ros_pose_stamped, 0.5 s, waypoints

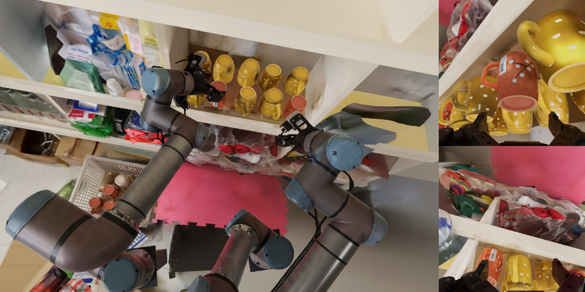R 371 -338 160, 50 -4 -87, -1 100 -5, 88. L 617 -114 122, 36 -67 -65, 88 47 0, 88. Camera 86 4 920, 34 -11 -94, -13 -99 7
right_pose: {position: {x: 0.3707, y: -0.3379, z: 0.1601}, orientation: {x: -0.010, y: 0.966, z: -0.022, w: 0.259}}
right_gripper: {position: 0.0876}
left_pose: {position: {x: 0.6170, y: -0.1139, z: 0.1218}, orientation: {x: 0.469, y: 0.776, z: -0.216, w: 0.362}}
left_gripper: {position: 0.0876}

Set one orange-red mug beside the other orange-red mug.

left_pose: {position: {x: 0.6268, y: -0.1285, z: 0.0835}, orientation: {x: 0.469, y: 0.777, z: -0.215, w: 0.362}}
